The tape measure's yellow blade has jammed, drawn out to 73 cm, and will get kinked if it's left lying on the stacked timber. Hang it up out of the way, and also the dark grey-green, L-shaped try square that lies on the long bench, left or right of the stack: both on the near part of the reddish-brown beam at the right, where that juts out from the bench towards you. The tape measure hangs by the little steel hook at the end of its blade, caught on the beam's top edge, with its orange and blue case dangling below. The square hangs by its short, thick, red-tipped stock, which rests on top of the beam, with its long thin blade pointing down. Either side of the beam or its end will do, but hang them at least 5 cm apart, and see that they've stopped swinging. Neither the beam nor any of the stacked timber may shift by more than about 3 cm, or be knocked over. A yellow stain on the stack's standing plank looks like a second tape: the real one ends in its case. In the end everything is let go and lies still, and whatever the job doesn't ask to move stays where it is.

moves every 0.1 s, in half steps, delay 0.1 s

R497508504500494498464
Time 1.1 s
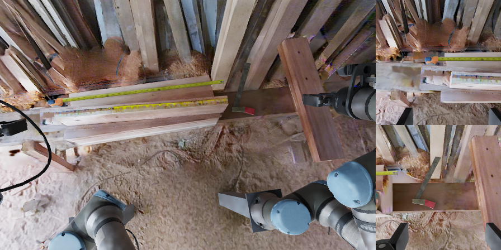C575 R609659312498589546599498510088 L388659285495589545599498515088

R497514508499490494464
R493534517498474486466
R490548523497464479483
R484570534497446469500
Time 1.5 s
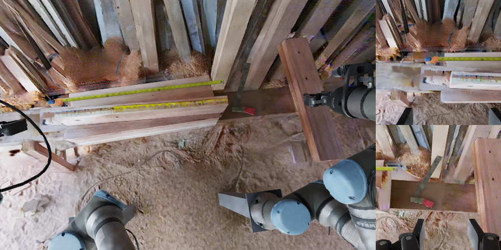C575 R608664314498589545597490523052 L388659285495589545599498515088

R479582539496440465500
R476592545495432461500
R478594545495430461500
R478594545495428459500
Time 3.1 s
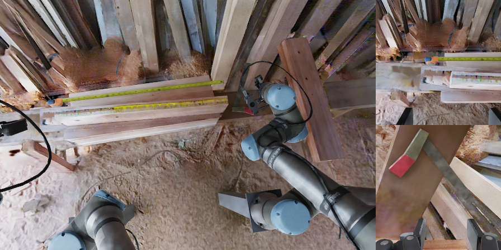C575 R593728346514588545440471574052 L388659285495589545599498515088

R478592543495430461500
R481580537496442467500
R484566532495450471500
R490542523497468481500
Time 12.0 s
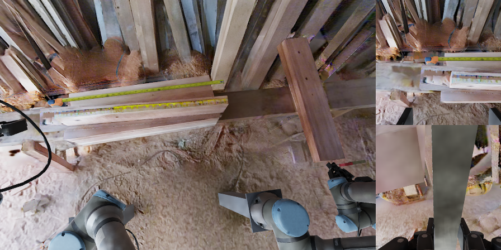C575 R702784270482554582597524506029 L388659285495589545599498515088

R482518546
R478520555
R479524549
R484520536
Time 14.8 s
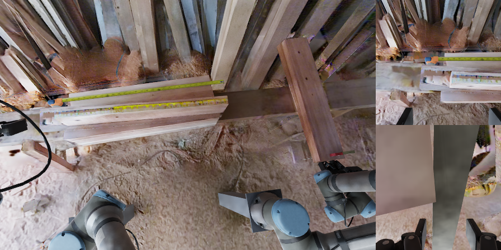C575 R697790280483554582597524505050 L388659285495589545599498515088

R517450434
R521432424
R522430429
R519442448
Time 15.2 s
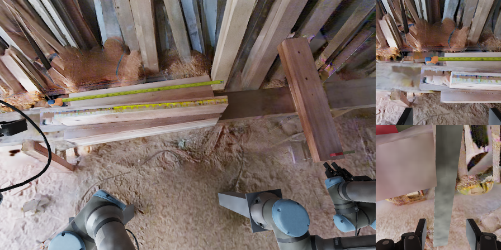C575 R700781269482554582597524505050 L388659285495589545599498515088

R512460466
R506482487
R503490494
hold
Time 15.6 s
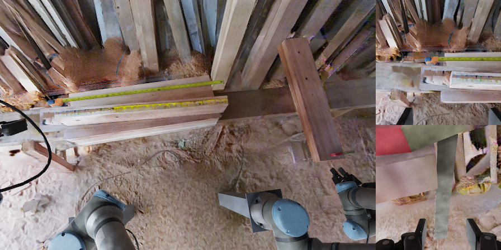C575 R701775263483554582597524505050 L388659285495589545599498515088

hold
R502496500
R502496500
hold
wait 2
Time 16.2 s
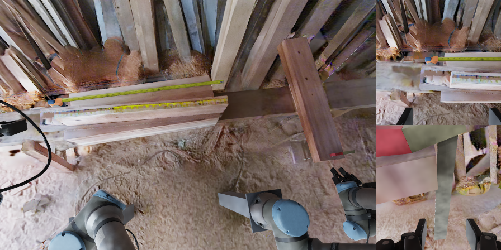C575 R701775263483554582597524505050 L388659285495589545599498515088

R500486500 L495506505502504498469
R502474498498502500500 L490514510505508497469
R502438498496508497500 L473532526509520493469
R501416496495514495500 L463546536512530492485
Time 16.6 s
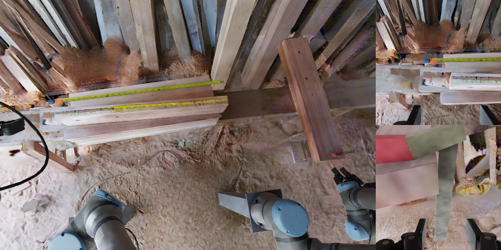C575 R702770263484555582597523503050 L387661286499588548599496510057

R500378498495518493500 L445568551516544487500
R501364496493520493500 L437580560521552483500
R498354502493522491500 L427590569524558480500
R491360505491522490500 L427592571526558480500
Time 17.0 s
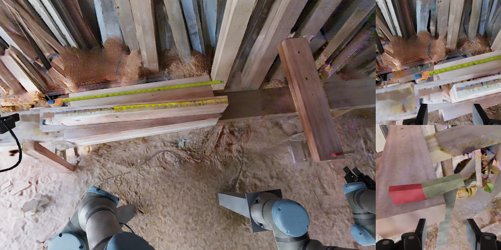C575 R702750262495558581598519492050 L377672295519582554598488483056

R477368516493520493500 L425592570525560482500
R467372525493518493500 L423590570525560482500
R451384538495516495500 L423590570525560482500
R444390545495514493500 L425592570526560480500
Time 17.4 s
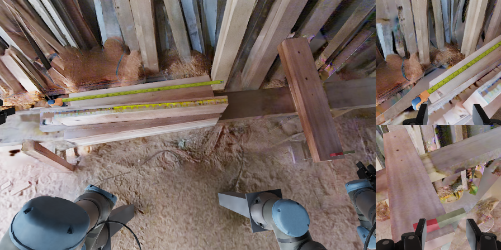C575 R698725266508561579597514479050 L363689308549569553582483446056

R427402557495512495500 L432600565525558482500
R418408565495512495500 L439604561523556482500
R408416574496512497500 L449616550521552483500
R404418577497512495500 L456622545521550483500
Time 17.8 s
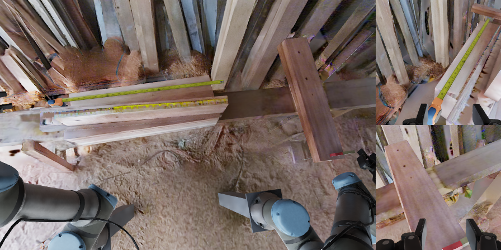C575 R684707276517563576595510471050 L351707319574554540555485418056

R404418577497510495500 L470634535519546485500
R402416577497510495500 L476638532518544487500
R406418575496510497500 L484624524514536488500
R408418576497510495500 L486608520514530490500
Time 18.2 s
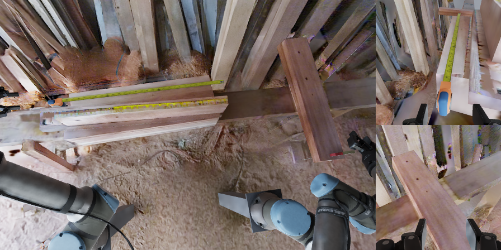C575 R667692290524565573593507464050 L345731326587543522528492404056

R408418576497510495500 L492572513509520493500
R406416577499510496500 L494550509507514497500
R404416577499510496500 L497520504502506498500
R403416579497510495500 L500510502
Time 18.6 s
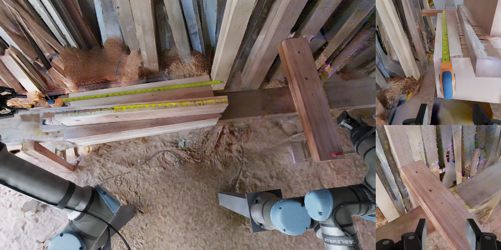C575 R648675306531565569590503457050 L343744328591539513515497401056

R413424570497510495500
R422432564496508497500
R446454544
R462468530498504500500
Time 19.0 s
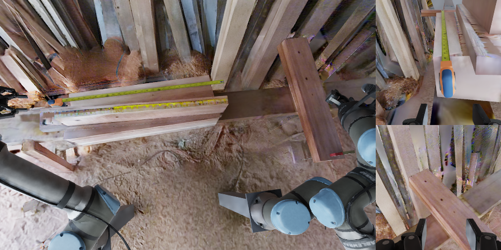C575 R635664316535566566588501453050 L343744328591539513515497401056

R484488513
R493494507
hold
hold
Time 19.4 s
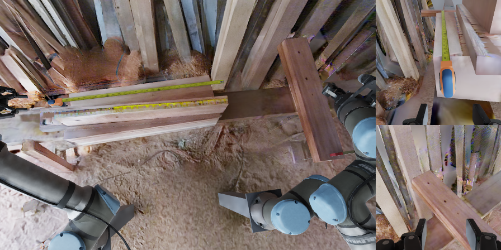C575 R631661319536566565587500452050 L343744329591538513515497401056

L512504500498500500500
L526510502496500497500
L558522506493500495500
L580528510491500494500
L588532509491500494500
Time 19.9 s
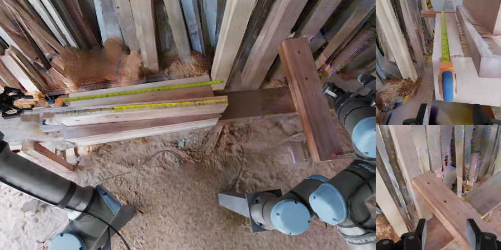C575 R631661319536566565588500452050 L350748329592537511515494401056

L580528510494500497500
L570524508
L566520507
L550516504
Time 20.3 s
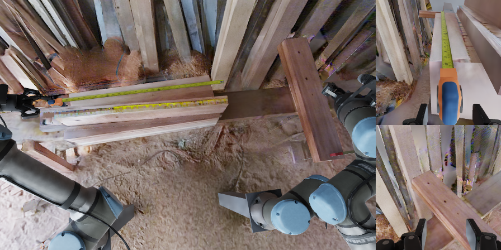C575 R631661319536566565587500452050 L366754331593535510514490402056

L540512505
L522504504500500500460
L510498502500500500460
L500496500500500502460
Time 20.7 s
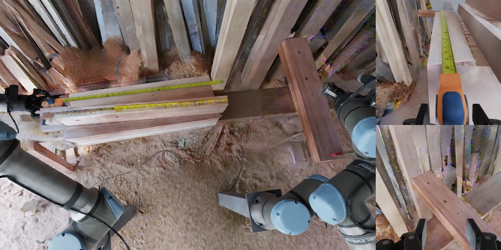C575 R631661319536566565587500452050 L371756332593535510514490402048

L498496500500500502461
L498496500500500502465
L500498498500500500465
L500498500500500500465
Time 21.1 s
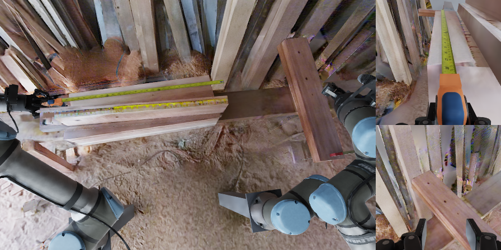C575 R631661319536566565587500452050 L371755332593535510514490402035

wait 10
L495490505
L490478512
L477450527500500498490
L469432537
L471402538503500496490
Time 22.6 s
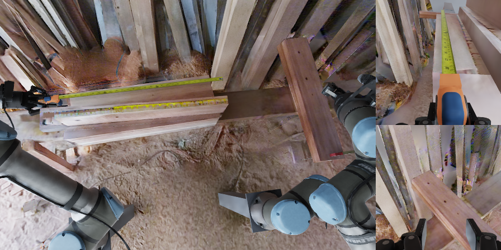C575 R631661319536566565587500452050 L368749335593535510514490402035

L482390531501500494490
L505372521503498494490
L518366515
L552378505506494501490
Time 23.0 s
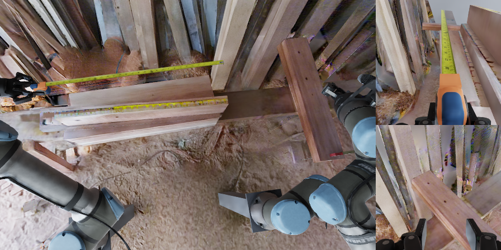C575 R631661319536566565587500452050 L366728340594532511515491402035

L575394501508490501490
R488492498500500498505 L608414496511486504490
R476486496502500498505 L623424495513486504490
R447466491 L633430492515486507490
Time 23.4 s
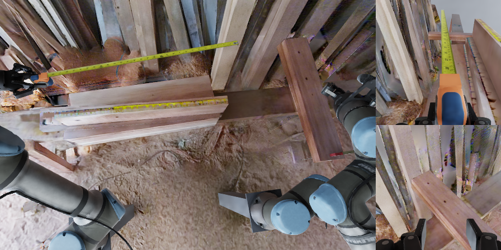C575 R630661319537566565587500452053 L380709340592533519521496402035

R425454487504502499500 L633430492515484507490
R397434483504504499500 L632434486513484506490
R390430481505506497500 L633438482511484506490
R380424479504506499500 L634446474509486506490
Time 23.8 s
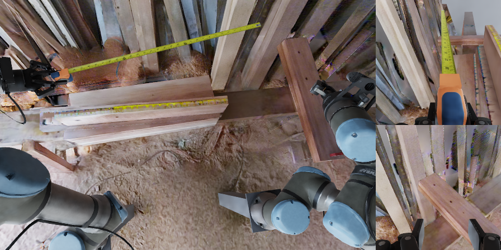C575 R613650316539564566586500450055 L407695338588535532532507405035

R375424481505504497500 L635450472510486504490
R372424478504504499500 L634458464508488503490
R374424476505504497500 L633460460508488503490
R378430467505506497500 L634466452506488503490
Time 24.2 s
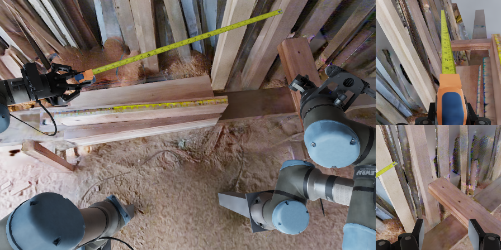C575 R590636312542562567585500447055 L432687332584536541539513409035

R381432461505504497500 L635470448506488501490
R382436452505504497500 L631478443502490500490
R385438448504504499500 L629482443502490500490
R389444436504506499500 L624486442500492500490
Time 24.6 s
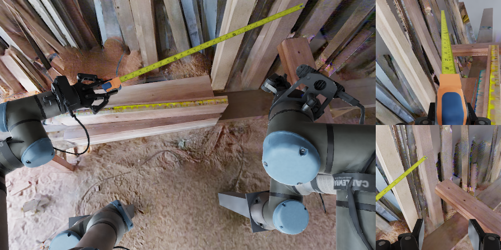C575 R571625305545559567584499445055 L453682323581535547544516412035

R394448429504504499500 L620488441502492500490
R399454416505504497500 L617492443500492500490
R402458410503504496500 L617494443502490500490
R406464399503504496500 L621500444502490498490
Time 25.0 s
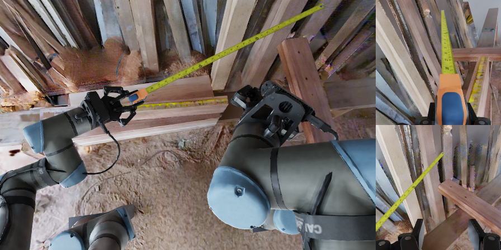C575 R552616292547556568582500443055 L475679313578535552549518415035

R409468391503504496500 L623504444505490497490
R410470383505504497500 L625514446507492495490
R413472382504504499500 L622520450507490495490
R421474391504504499500 L617532455511490494490
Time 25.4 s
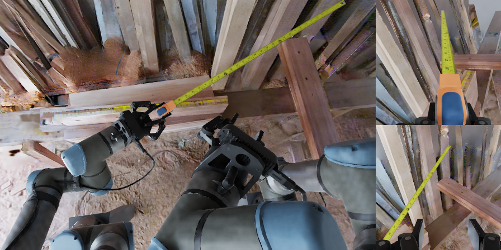C575 R535610272550554568580499441055 L497679303575532558555520419035

R431478405 L617540459512490492490
R450484435 L609558468516490491490
R467490456500502498500 L604570473518490489490
R487496480 L588586487525490486490
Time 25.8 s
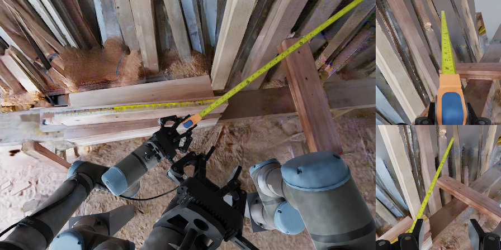C575 R523606256551553568580500439055 L518687296572522565561524424035

R495498491 L579596491527492484490
L566612495530492481490
L561620490530494477490
L547630484534496469490
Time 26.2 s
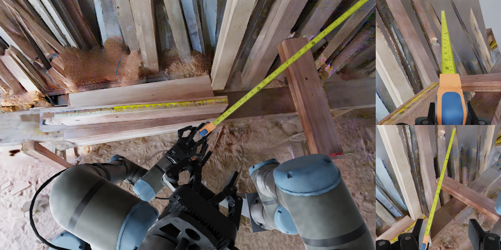C575 R522606255552552567579500439055 L532704294570502571568530433035

L540632478534498465490
L527638470535500459490
L520638467534502457490
L505642460535504451490
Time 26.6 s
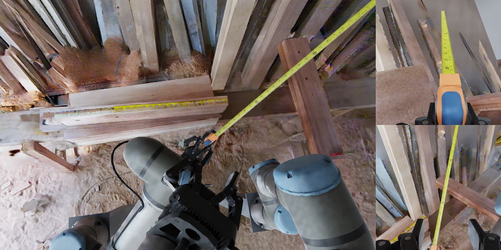C575 R522605255552552567579499439055 L540730290565465568576526441035

L499642457535506449490
L490644452537508448490
L486644449537510448490
L484638451535510449490
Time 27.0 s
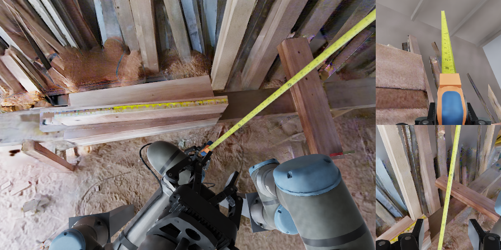C575 R522605255552552567579499439055 L539755282550431553580514442035

L484630453532508453490
L486610461527506460490
L488596465522506465490
L492566476514506476490
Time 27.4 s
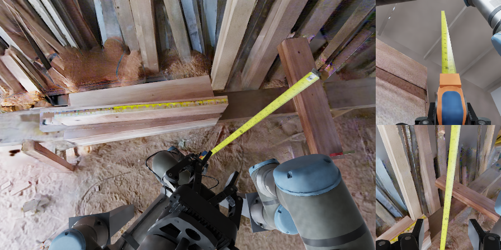C575 R522605255552552567579499439055 L537776275530411536580503440035

L493546483509504485490
L495522491503500494490
L497512495
L498504498
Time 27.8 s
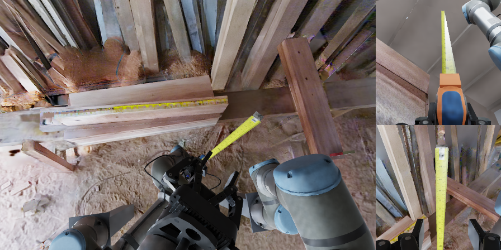C575 R522605255552552567579499439055 L536781273524408531579500439035

L498504498
L498504498
hold
hold
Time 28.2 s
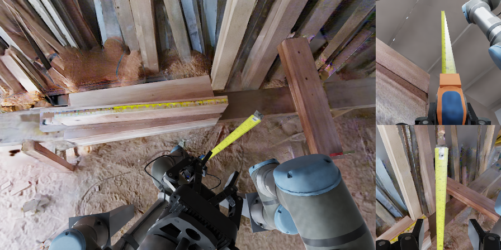C575 R522605255552552567579499439055 L536781272524408532579500439035

R505504507
R509508516
R524522537
R534530552
R544538564
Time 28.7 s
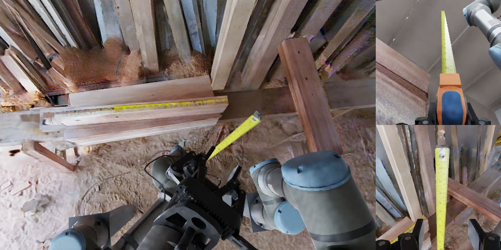C575 R526609260552552567579499439055 L536781272524408532579500439035

R542538566
R537534555
R531530546
R521522530
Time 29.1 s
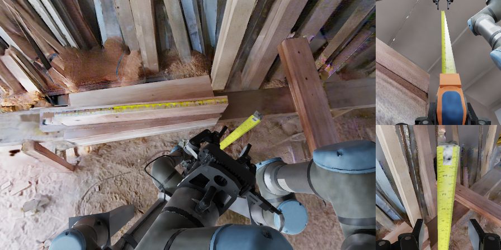C575 R532614270552552567579500439055 L536781272524408532579500439035

R516518525
R506510511500500502460
R503506507500500502460
R498502500500498500460
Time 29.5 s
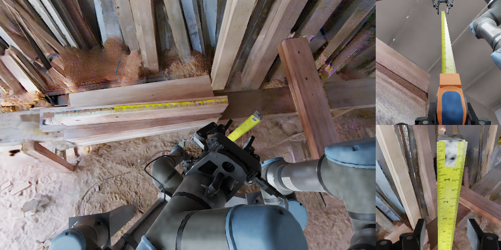C575 R535617273552553567579500439044 L536781272524408532579500439035

R500500500500498500464
R498500500500500500480
R500500500500500500481
R500500500500500500481
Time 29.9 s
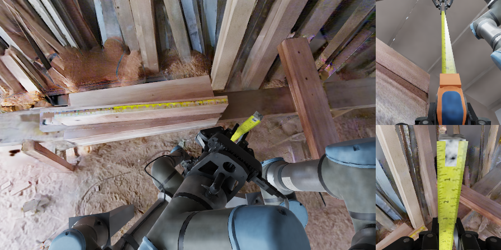C575 R535617273552553567579500439020 L536781272524408532579500439035

R500500500500500498481
hold
hold
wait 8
L500500500500500500535
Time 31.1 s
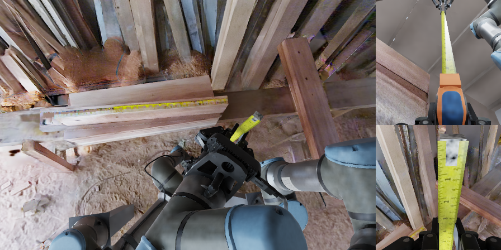C575 R535617273552553567579500439020 L536781272524408532579500439035

L500500500500500500535
L500500500500500500535
L500500500500500500528
L500500500500500500515
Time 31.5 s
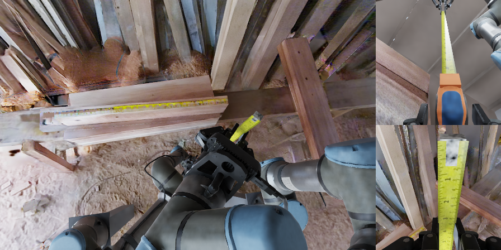C575 R535617273552553567579500439020 L536781272524408532579500439062

hold
hold
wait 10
L495502493
L488504486
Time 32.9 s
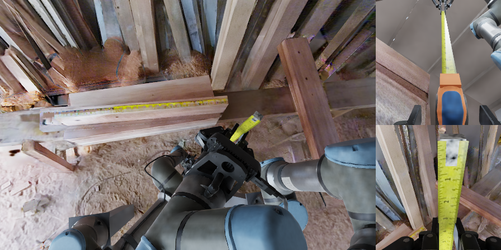C575 R535617273552553567579500439020 L536781272524408532579500439070

R507500505 L474506465
R514500513 L462504451
R534500528500502500490 L456504440
R546500538500504502490 L454506439
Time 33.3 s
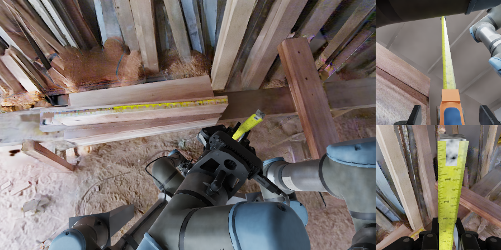C575 R537617275553552567579499438020 L530783265525409532579500439070

R573512547500510502490 L465504455
R589524548500514500490 L476502472
R615546540500520500490 L491498490
R624560531500522500490 L497498495
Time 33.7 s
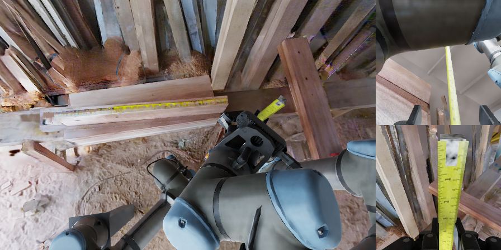C575 R553621284558552562573499432020 L524784257525409532579500439070

R633572527500526500490 L500496500
R633572527500526500490 L500496500
R632572525500526500490
R630574524500524502490
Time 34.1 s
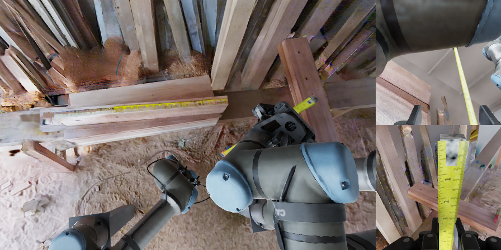C575 R577634288567553552561500421020 L524784257524408532579500439070

R622582523500524500490
R614588521500522500490
R603598517500520500490
R599602517500518500490
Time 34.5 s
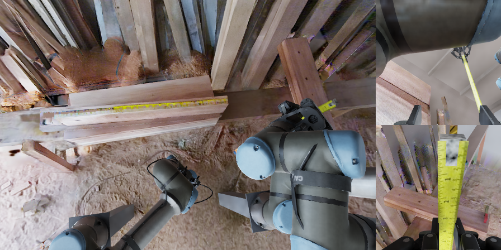C575 R596648292574553543550499414020 L524784257524408532579500439070

R591610515502516500490
R587612515500516500490
R577620511500514500490
R575622511500514500490
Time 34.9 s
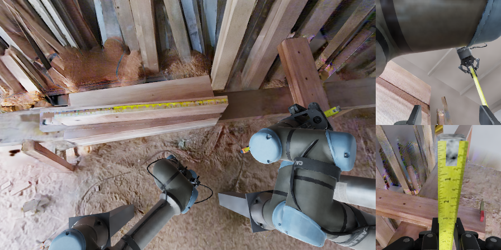C575 R612668294578553535541500409020 L524784257524408532579500439070

R569628510500512500490
R567628509500512500490
R561634508500510500490
R559636508502510500490
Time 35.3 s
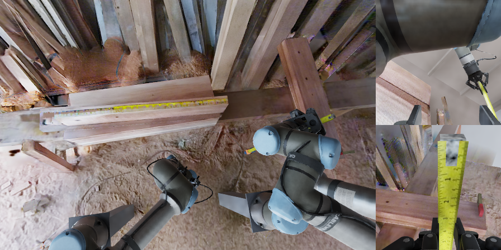C575 R625691296580553528533499406020 L524784257524408532579500439070

R554640505500510500490
R554640505500510500490
R552642505500510500490
R552642505500508500490
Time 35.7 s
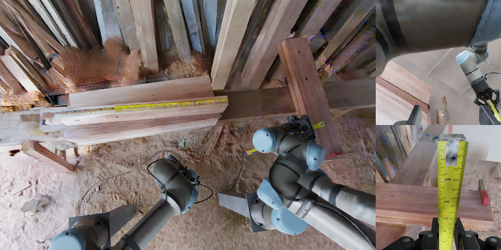C575 R636720297582553522526500404020 L524784257524408532579500439070

R550642504498508498490
R550640504498508498490
R548632504500508498490
R546626504500508500490
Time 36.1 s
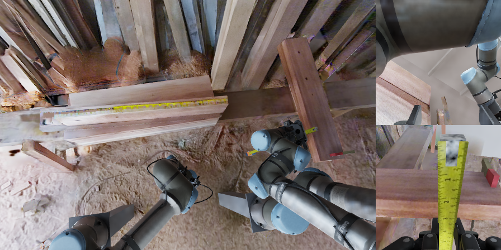C575 R645746298583552518521500402020 L524784257524408532579500439070

R544618503500508500490
R542614503500508500490
R534594502
R528578501500504500490
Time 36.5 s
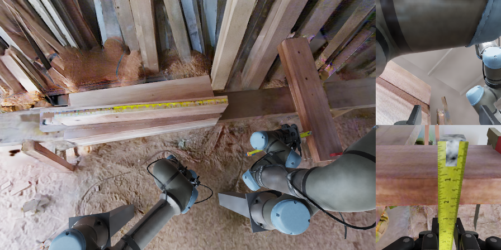C575 R652764299584553514517500401020 L524784257524408532579500439070

R520550501
R514536500
R506514501
R502506500
